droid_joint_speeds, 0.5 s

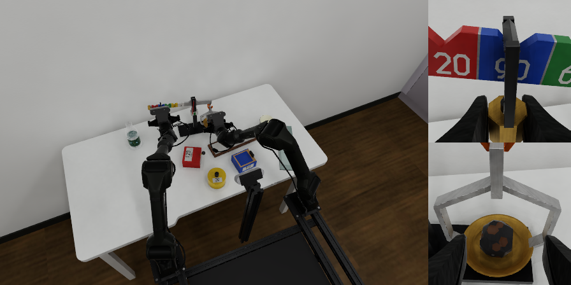R joints 36 127 -74 73 -39 -47, 511 -117 92, 87 -13 -47, -15 -99 0, 50. L joints -20 128 -90 -36 -23 31, 603 111 170, 95 -14 -28, -15 -99 0, 22. Camera -316 243 1181, 53 -23 -81, -40 -92 0

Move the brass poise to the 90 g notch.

[0.00, 0.00, 0.00, 0.00, 0.00, 0.00, 0.48, -0.01, 0.08, 0.01, 0.08, -0.08, -0.10, 0.88]
